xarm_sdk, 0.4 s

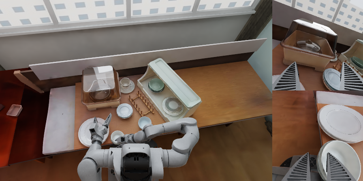R 198 142 63, 5 60 -80, 99 9 13, 48. L 362 248 233, 94 -3 -34, 9 -94 33, 119. Camera -164 23 1414, 55 -2 -84, 0 -100 3
right.set_servo_cartesian([197.6, 142.2, 63.2, 170.6, -35.8, 100.6])
right.set_gripper_position(339)
left.set_servo_cartesian([362.5, 247.6, 233.0, 135.8, -61.8, 46.3])
left.set_gripper_position(840)

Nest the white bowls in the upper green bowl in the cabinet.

right.set_servo_cartesian([199.7, 143.0, 57.3, 170.4, -35.9, 100.8])
right.set_gripper_position(338)
